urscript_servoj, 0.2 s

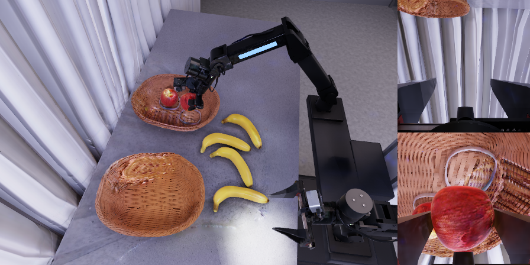R joints 7 132 104 -37 1 -1, 537 -187 96, 42 5 -90, -13 99 0, 68. L joints 3 0 1 -2 -3 0, 241 276 246, 99 11 -2, -11 99 2, 84. Camera 407 532 958, 7 -55 -83, -99 -13 0
servoj([0.1184, 2.2972, 1.8179, -0.6529, 0.0191, -0.0144]) # right
rq_move(47) # right
servoj([0.0442, 0.0001, 0.0185, -0.0373, -0.0583, 0.0082]) # left
rq_move(0) # left

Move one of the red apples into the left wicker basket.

servoj([0.1199, 2.2932, 1.8181, -0.6510, 0.0179, -0.0157]) # right
rq_move(169) # right
